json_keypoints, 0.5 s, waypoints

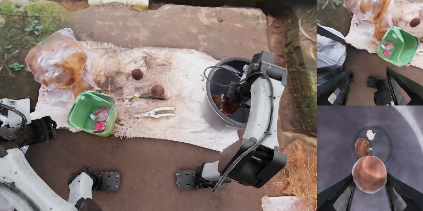R 286 -340 183, 9 -3 -100, -41 -91 -1, 61. L 173 331 266, 44 9 -89, 21 -98 1, 73. Camera 22 -28 850, 35 -3 -94, -2 -100 2
{"right": {"points": [274.8, -336.8, 302.3, 302.8, -303.6, 183.3, 269.6, -377.2, 182.4]}, "left": {"points": [119.9, 320.3, 373.4, 182.7, 285.7, 266.5, 162.7, 376.9, 266.0]}}

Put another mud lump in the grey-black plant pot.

{"right": {"points": [302.8, -358.5, 210.9, 322.2, -379.3, 92.5, 304.8, -414.8, 103.0]}, "left": {"points": [119.7, 320.4, 373.3, 182.5, 286.0, 266.4, 162.8, 376.5, 265.8]}}
